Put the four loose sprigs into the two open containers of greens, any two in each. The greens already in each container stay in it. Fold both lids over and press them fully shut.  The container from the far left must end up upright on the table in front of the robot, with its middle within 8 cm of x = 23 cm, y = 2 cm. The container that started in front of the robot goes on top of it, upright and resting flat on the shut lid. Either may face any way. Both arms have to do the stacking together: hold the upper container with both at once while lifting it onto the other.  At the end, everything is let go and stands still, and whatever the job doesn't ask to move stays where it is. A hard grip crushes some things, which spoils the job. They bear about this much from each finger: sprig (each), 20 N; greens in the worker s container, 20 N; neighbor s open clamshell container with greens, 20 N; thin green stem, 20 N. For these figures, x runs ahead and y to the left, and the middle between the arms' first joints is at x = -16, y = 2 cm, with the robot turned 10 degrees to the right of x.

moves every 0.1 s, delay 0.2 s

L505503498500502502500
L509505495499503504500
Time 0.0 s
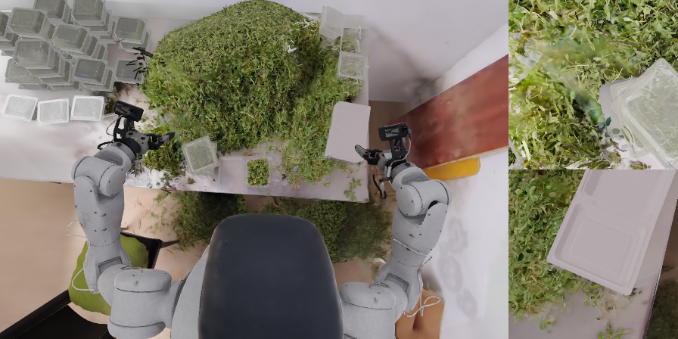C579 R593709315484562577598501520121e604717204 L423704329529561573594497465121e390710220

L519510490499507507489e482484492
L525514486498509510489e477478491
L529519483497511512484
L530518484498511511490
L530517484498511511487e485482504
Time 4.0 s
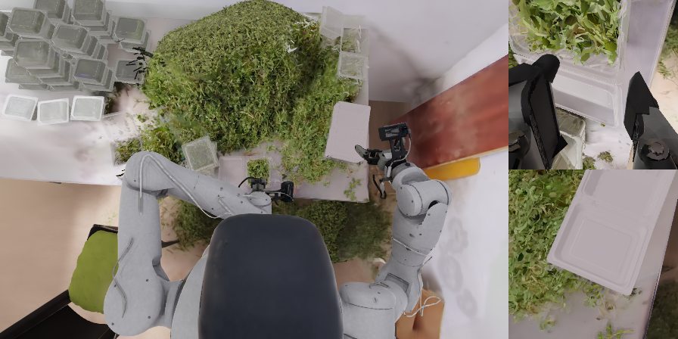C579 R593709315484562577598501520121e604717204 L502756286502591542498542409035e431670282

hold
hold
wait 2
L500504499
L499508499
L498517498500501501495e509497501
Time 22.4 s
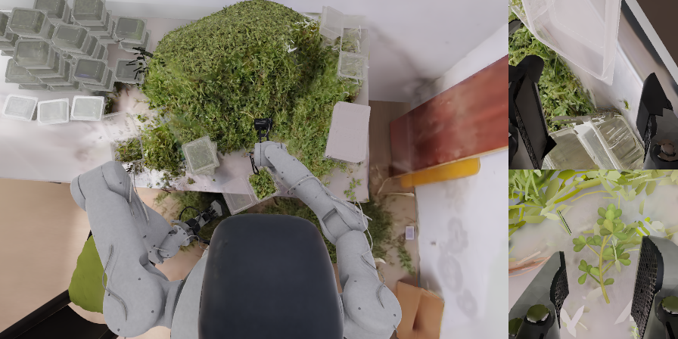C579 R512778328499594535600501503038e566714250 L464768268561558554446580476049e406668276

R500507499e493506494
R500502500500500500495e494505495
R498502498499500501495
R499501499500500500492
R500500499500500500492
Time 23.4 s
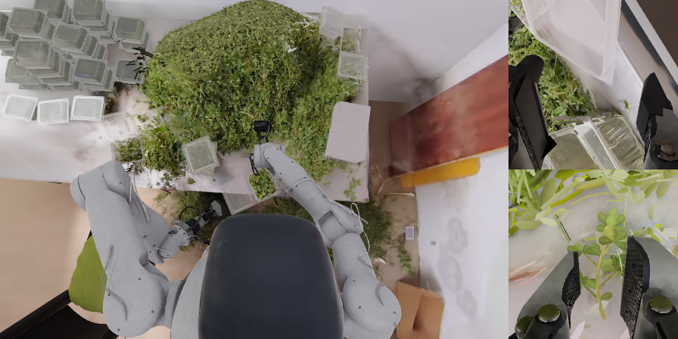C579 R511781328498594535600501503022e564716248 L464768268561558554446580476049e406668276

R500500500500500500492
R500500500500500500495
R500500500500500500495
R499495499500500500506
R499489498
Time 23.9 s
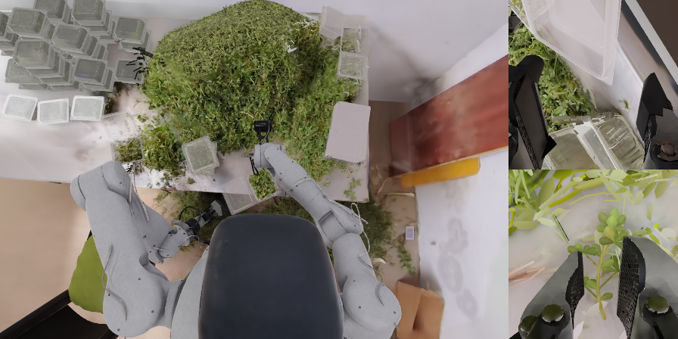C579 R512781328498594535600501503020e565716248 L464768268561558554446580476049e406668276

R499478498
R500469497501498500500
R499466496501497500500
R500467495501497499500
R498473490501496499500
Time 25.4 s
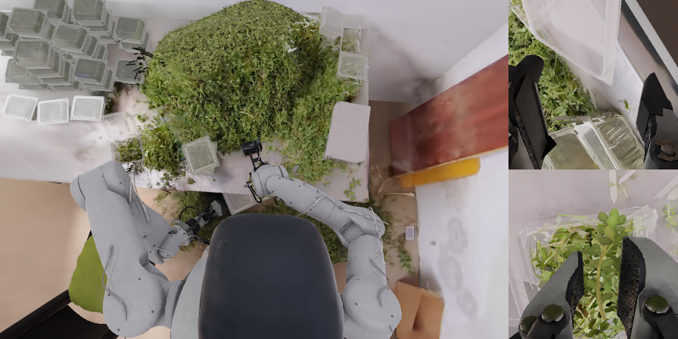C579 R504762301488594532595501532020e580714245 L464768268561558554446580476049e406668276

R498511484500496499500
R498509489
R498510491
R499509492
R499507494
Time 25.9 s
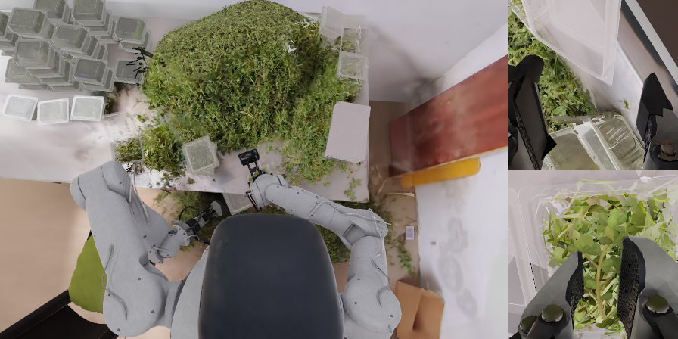C579 R503766295487594532593500536020e581715244 L464768268561558554446580476049e406668276

R499506495
R500506496
R500506496
R500505496500499500500
R499504497
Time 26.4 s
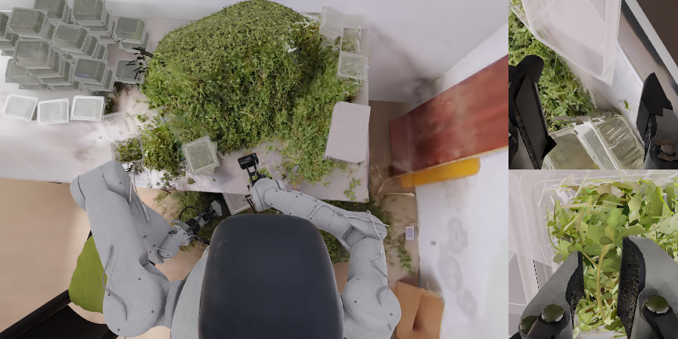C579 R502769293487594532593500536020e581716242 L464768268561558554446580476049e406668276

R500503498
hold
hold
hold
hold
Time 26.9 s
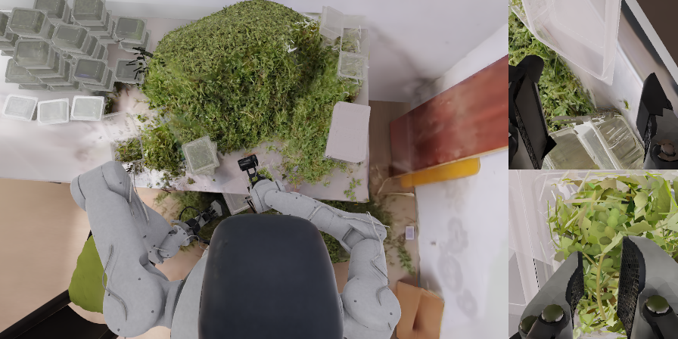C579 R502770292487594532593501537020e582717241 L464768268561558554446580476049e406668276

R500500499500500500518
R500500499500500500518
R500500500500500500513
hold
hold
hold
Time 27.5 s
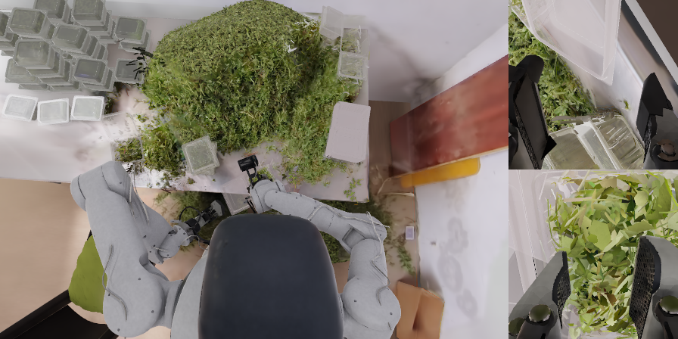C579 R502771292487594532593501537037e582717241 L464768268561558554446580476049e406668276

hold
R502495501
R503491501
R508481503
R512475504501501500500
R520478507501503500500
R525486508501503500500
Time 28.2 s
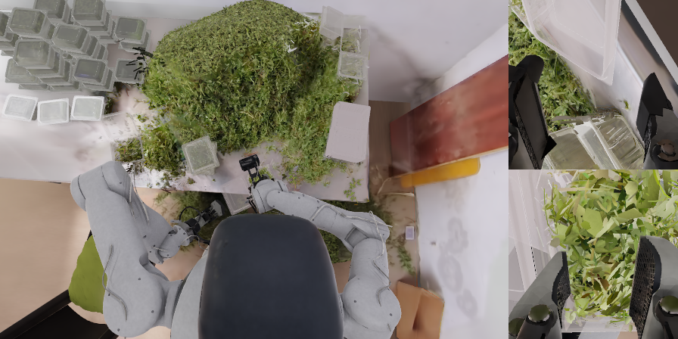C579 R505765292487594531593501536037e585715242 L464768268561558554446580476049e406668276

R531493508500503500500
R533497508500503500500e526489492
R535500508501504500505e527489491
R536500509501504499505
R534502508500503499505
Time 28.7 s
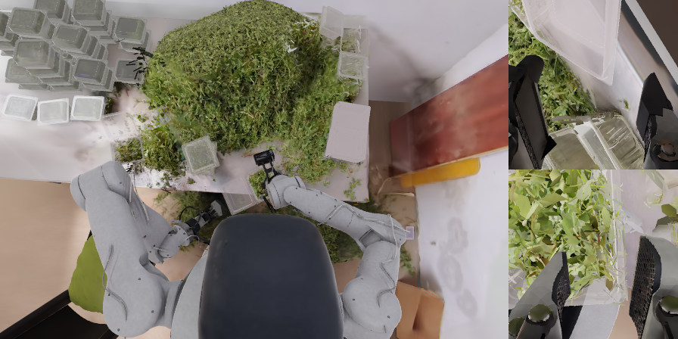C579 R519761295488594532595501531038e595711239 L464768268561558554446580476049e406668276

R532506506500503500500
R527512504
R521515503
R515514502
R512512502500502500500
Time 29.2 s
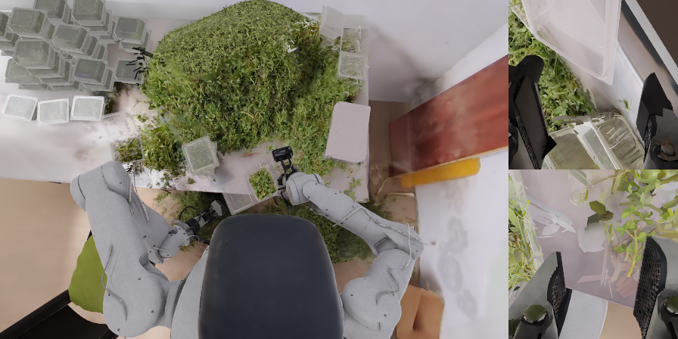C579 R533766298489594533596501528042e603709233 L464768268561558554446580476049e406668276

R509511501
R507510500e504497499
R505508500e503496501
R506506502
R505505502
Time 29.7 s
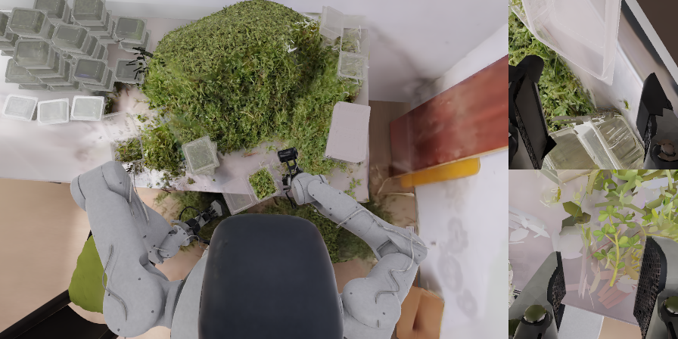C579 R537770298490594533596501527042e605709230 L464768268561558554446580476049e406668276

R504505501
R504505500
R503504500
R502502500
hold
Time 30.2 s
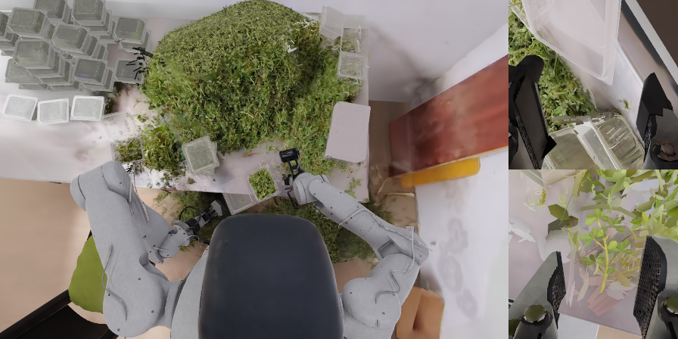C579 R538772298490594533596501527042e605708230 L464768268561558554446580476049e406668276

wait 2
R501503500500499499500
R500506500
R500512500500498500495
R499516499500497500495
R500519498
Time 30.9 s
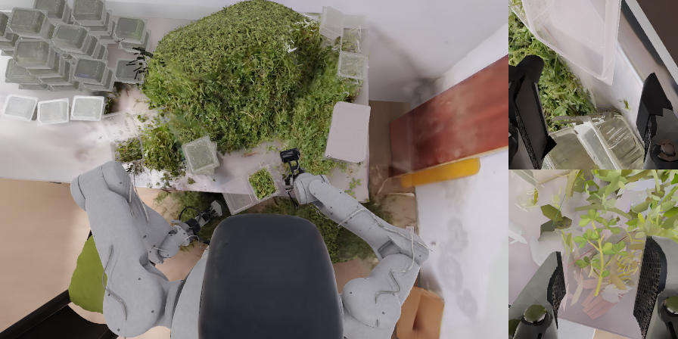C579 R538775299490594534596500528042e605709229 L464768268561558554446580476049e406668276

R499518498
R499512498
R499507498
R498502500500499500495
R498501500500499500495
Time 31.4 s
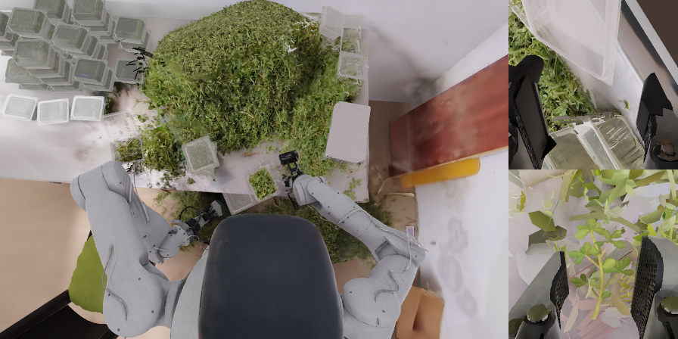C579 R539781298490594533596500529038e604710228 L464768268561558554446580476049e406668276

R499500500500500500492
R499500500500500500492
R499500500500500500492
R499500500500500500492
R500500500500500500492
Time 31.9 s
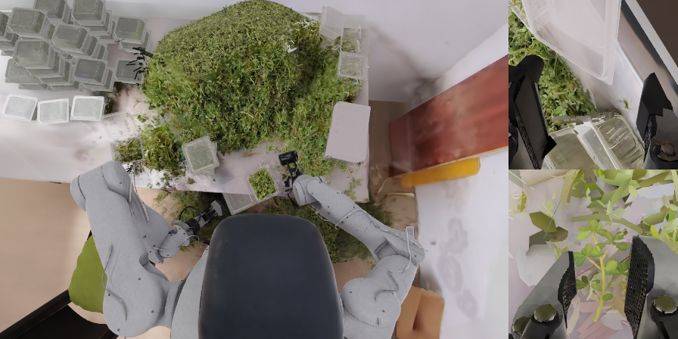C579 R539782298490594533595500530027e604711228 L464768268561558554446580476049e406668276

R500500500500500500492
R500500500500500500492
R500500500500500500492
R500500500500500500495
R500500500500500500495
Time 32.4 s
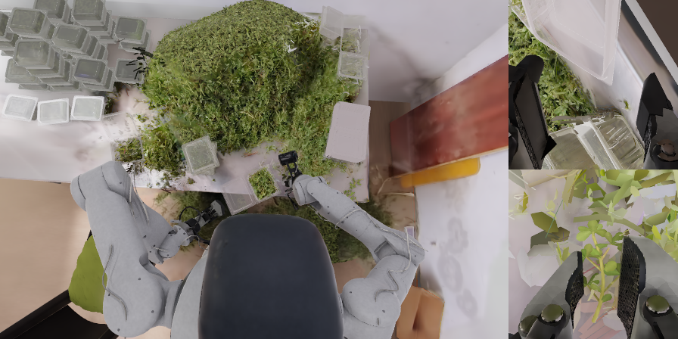C579 R538782298490594533595500530020e604711228 L464768268561558554446580476049e406668276

R499495500500500500506
R498489500
R496477501
R495469501
R492465502
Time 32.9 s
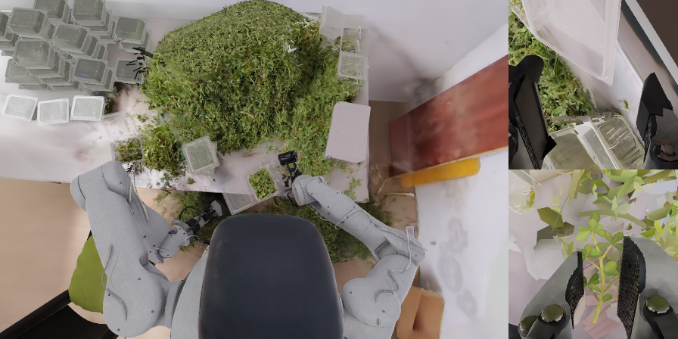C579 R538778297490594532595500530020e604710229 L464768268561558554446580476049e406668276

R491466502
R486472501
R481477500
R473485498
R469490498
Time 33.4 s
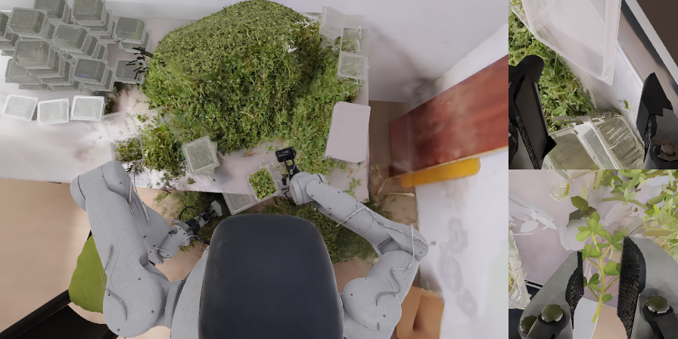C579 R531763297490594532596500529020e602707235 L464768268561558554446580476049e406668276

R465496496
R465499496
R478500497
R482505498
R483510498
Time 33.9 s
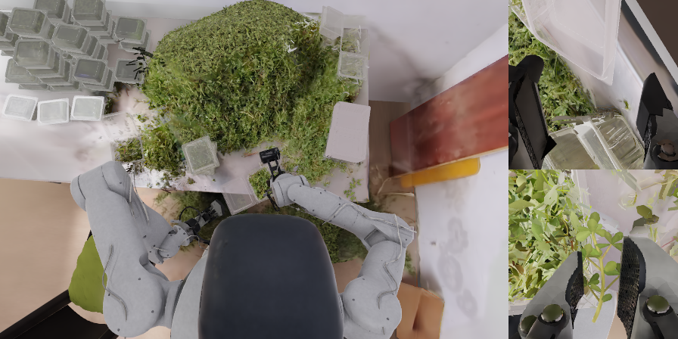C579 R518762295489594532595500530020e595709241 L464768268561558554446580476049e406668276

R482511496
R486511497
R490510498
R492509498
R494507498
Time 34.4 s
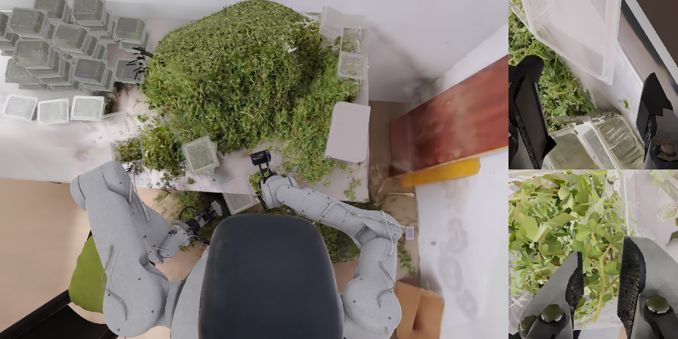C579 R512767295490594533595500530020e589712243 L464768268561558554446580476049e406668276

R495506499
R495505499
R495505499
R496505498
R497505498
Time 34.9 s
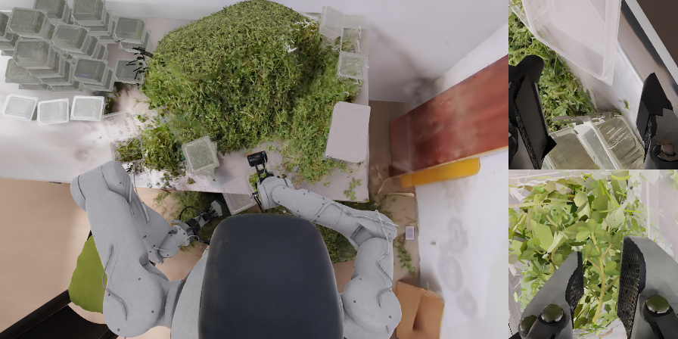C579 R509770295490594533595500530020e587713243 L464768268561558554446580476049e406668276

R498503499
hold
hold
hold
R499500500500500500518 L501502502500501500500
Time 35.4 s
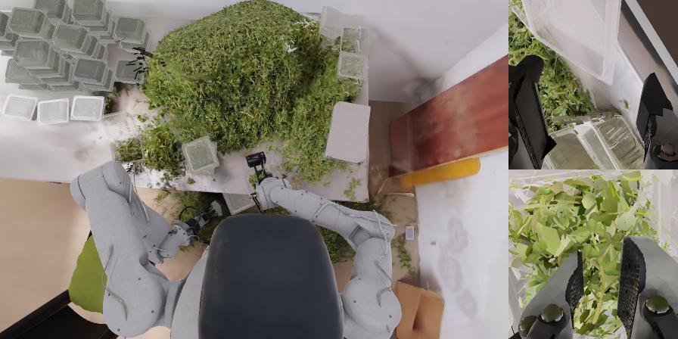C579 R509771294490594533595500530020e586714243 L464768268561558554446580476049e406668276

R500500500500500500518 L503504504
R500500500500500500513 L508507508
L512510510e500507499
R502495500 L514512511e500508498
R503490500 L512513513
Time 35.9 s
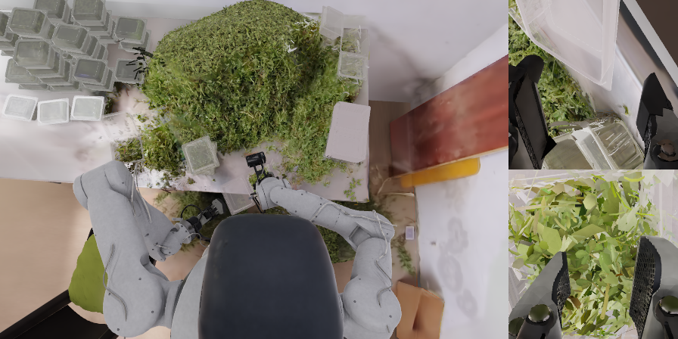C579 R508771294490594533595500530037e587713243 L467771270562558553445580476049e408669276

R506478501 L513513513500501499500
R509469501501499501500 L515513513
R515469503502498501508 L512507509
R520474502502499501508 L511502504
R527483500502499500519 L509500502e498502499
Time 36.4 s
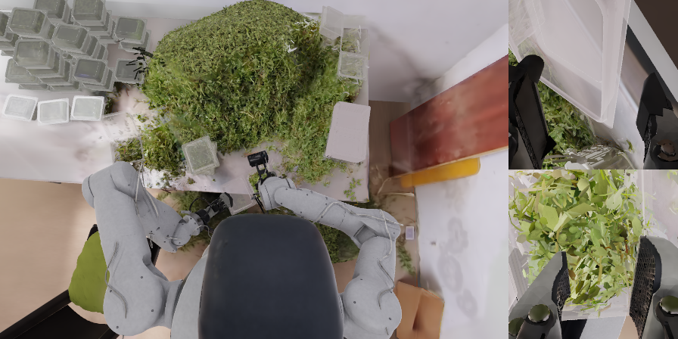C579 R513760293488594533595501531041e593709243 L473777277562557553446581476049e410672276

R532489499503498500515 L509500503e497502498
R536494499502498500525 L503495502
R537497497501498501517 L499490500
R538497497502498501526 L495480498
R539497496502498500517e533481474 L493472498
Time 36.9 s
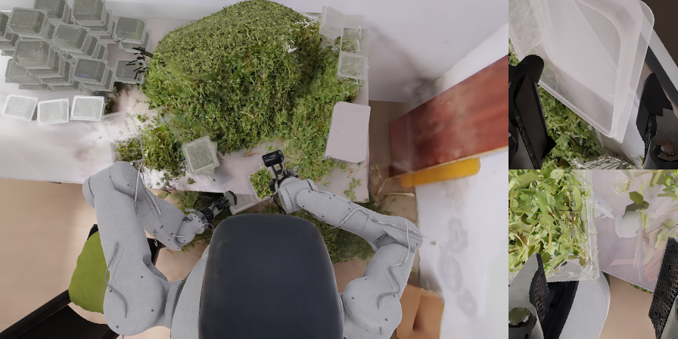C579 R526755293485592535594501535072e604704236 L475775277563557553446581476049e409670276

R539497497502498500526e531478474 L496467499
R540496498502498499518 L499465501
R540497497502499500526 L504465503
R539497497502499500518 L507466504e491470495
R526499498501500499511 L513468506e494473495
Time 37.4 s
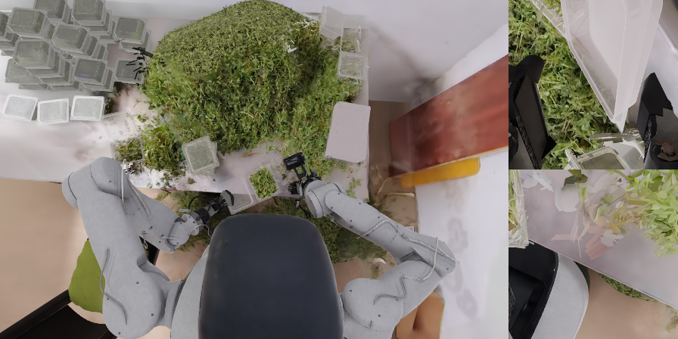C579 R545753291482591538592501540113e618696223 L475758277562558553445580476049e405657276

R512499499 L516469508
L521471510
L524473510
L508491503
L491508494
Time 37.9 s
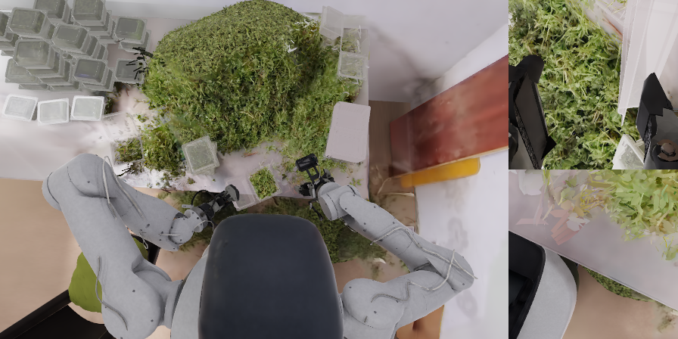C579 R550753291483591539592500540119e622692218 L482746281562558553445580476049e404648275

L492521497
L505523502
L519505508
L525488509
L531480512
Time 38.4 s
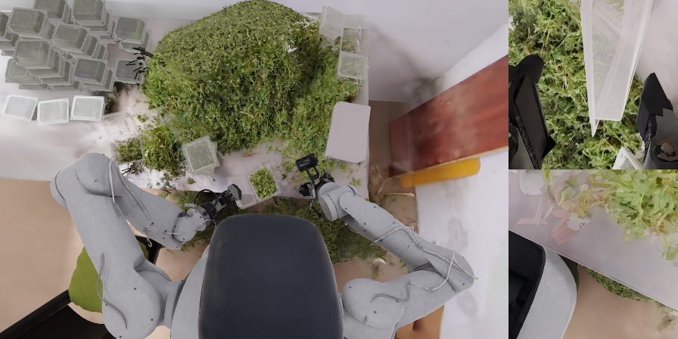C579 R550753291483591539592500540119e622692218 L484751282562558553445580476049e407650277

L533482513e509494503
L535488513e511501505
L535493515
L535502513
L534508513
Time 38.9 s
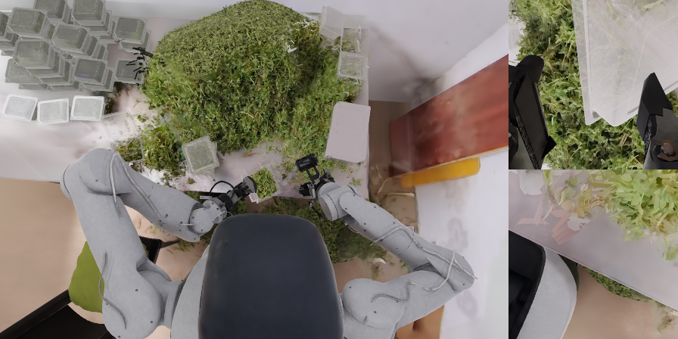C579 R550753291483591539592500540119e622692218 L500745289562558553446580476049e415651280

L532515511
L530519511
L523522508
L519522506e513525502
L513520504e508521500
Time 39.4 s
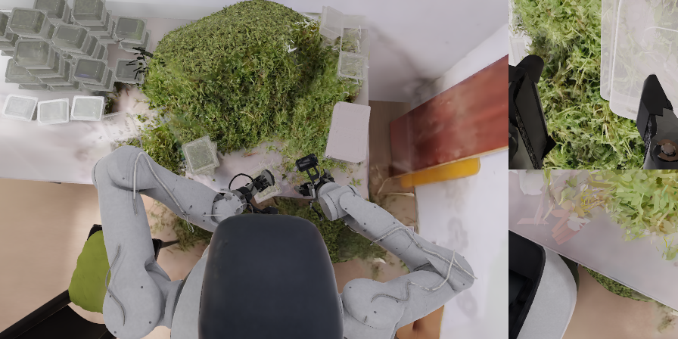C579 R550753291483591539592500540119e622692218 L513754294562557553446581477049e424658283

L509516502
L507513501
L506512500
L504507500
L502502499
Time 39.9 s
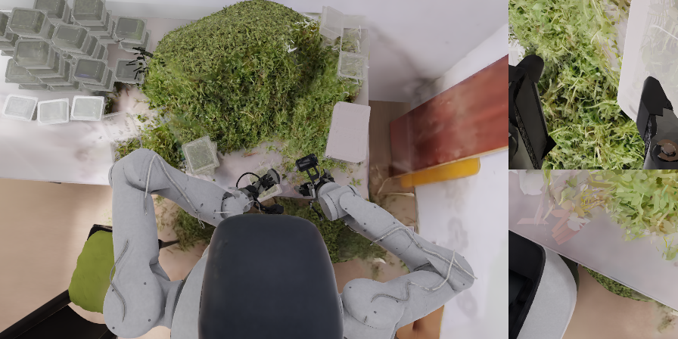C579 R550753291483591539592500540119e622692218 L517761296562558553446580476049e428665283

L501497499
L501495498
L500488498
L498485498
L498487499
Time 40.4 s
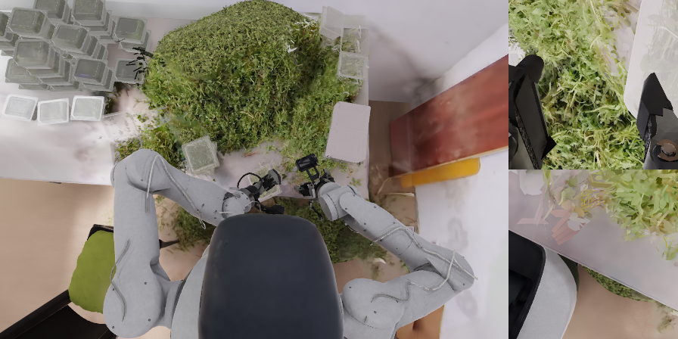C579 R550753291483591539592500540119e622692218 L517759295563558553446581476049e428664283

L498490499
L498491500
L499491500
L499492500
L499493499
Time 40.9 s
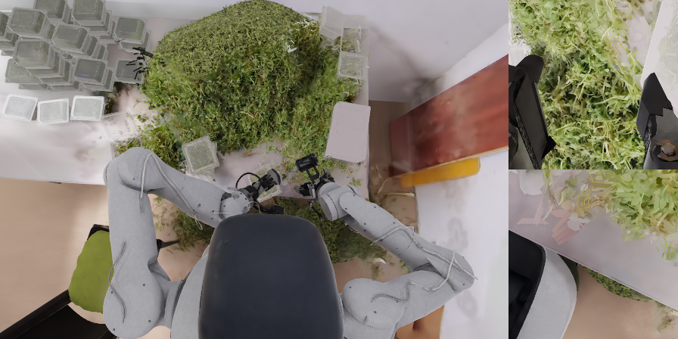C579 R550753291483591539592500540119e622692218 L516753294563557553446581477049e426660283

L499494499
L499494499
L500495500
L500497500e495501499
Le496503499
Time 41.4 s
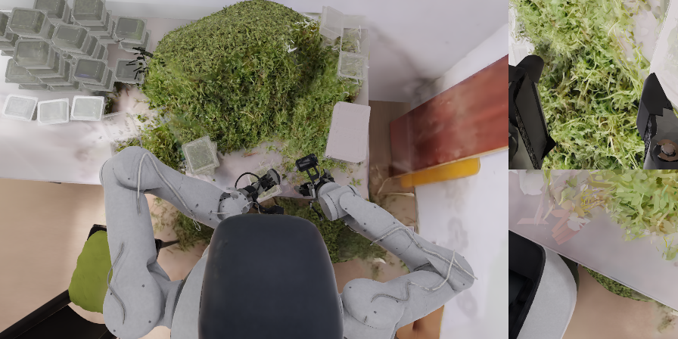C579 R550753291483591539592500540119e622692218 L516751294563557553446581477049e425659283

hold
hold
hold
L495498503
L491496506499498500500
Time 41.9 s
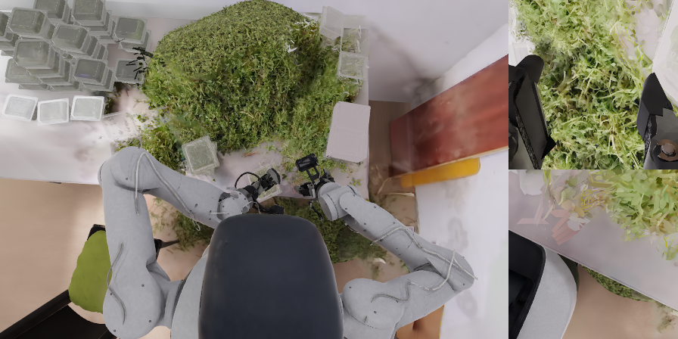C579 R550753291483591539592500540119e622692218 L516751294563557553446581476049e422658282

L482491512498496501500
L476488515498495501500
L472485520498494500495
L470486519497494500495
L470485519497494500494
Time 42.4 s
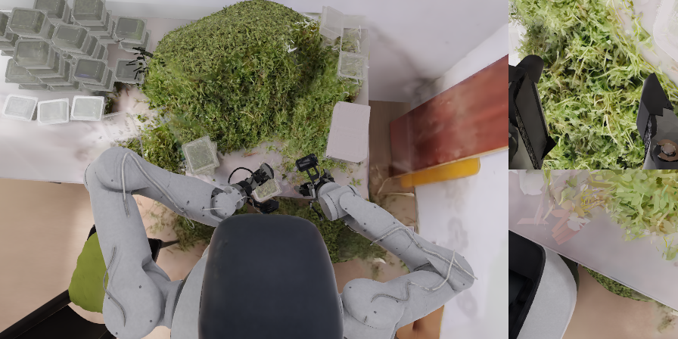C579 R550753291483591539592500540119e622692218 L506746301558560555447579469047e414653279

L470486519498494500500
L470488516498493501500e470490483
L468490513497493501500e470493481
L468491509497493499500
L466493507497493500500
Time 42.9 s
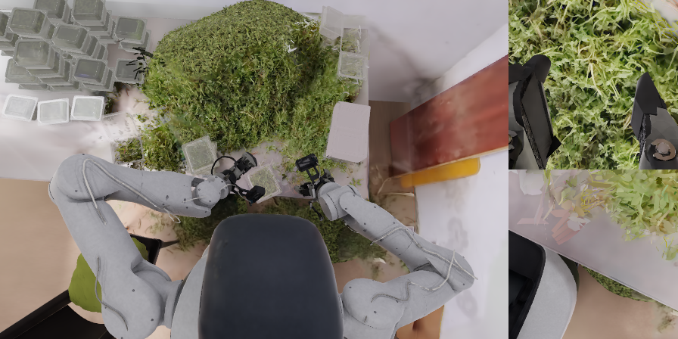C579 R550753291483591539592500540119e622692218 L492740308552563558450577461043e401647273

R499500500 L464498503496493501500
R498500500 L464498501496493500500
R495500500 L463500499496492500500
R492500501 L463500499497492500500e472503471
R489499501 L463500499497492500500e472505468
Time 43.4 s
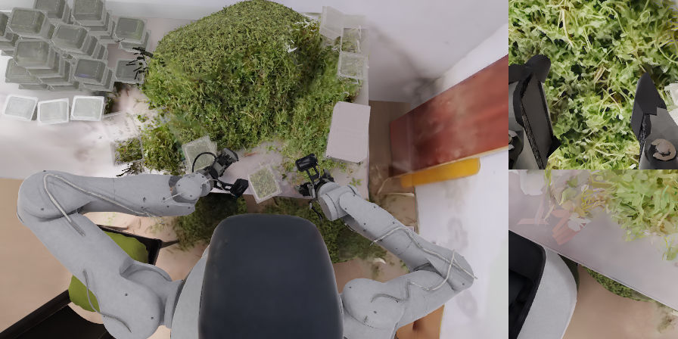C579 R549753290483591539592500540119e621693219 L473739310543567560456574449043e387644261

R488499502 L463500499496492500500
R486500502 L464499499496493500500
R484499502 L464499500497492500500
R483499502 L463499500497492500500
R483499503 L464499499497493500500e480514458
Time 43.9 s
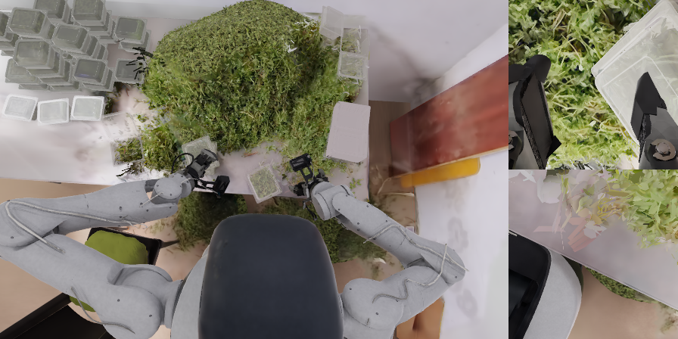C579 R543753291483591539592500540119e618696222 L456739310536571561462570440043e376646246

R484499503 L463498500497492500500e481519456
R484499502 L463498500497491499500
R484499502 L464498501497492499500
R483499502 L463499501497492500500
R483499502 L463498502498492500500
